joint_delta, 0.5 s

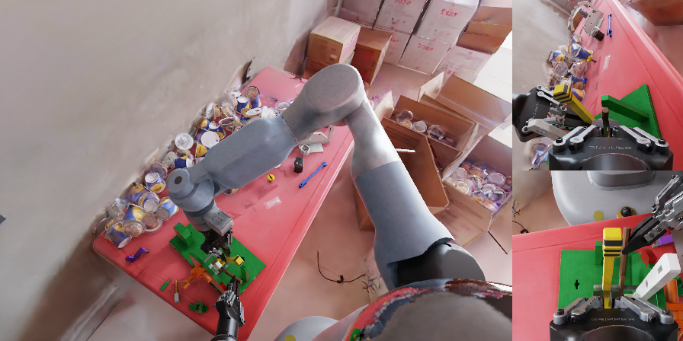R joints -127 -56 83 97 16 34 -65, 386 -135 92, -26 4 -97, 11 99 1, 10. L joints -35 -57 111 -132 -27 24 -40, 329 -100 110, 47 -77 -42, -59 8 -80, 9. Camera 149 61 906, 34 -50 -80, -82 -57 0

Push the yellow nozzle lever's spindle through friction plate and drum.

R498494503497503497499490 L500500500500500500500491
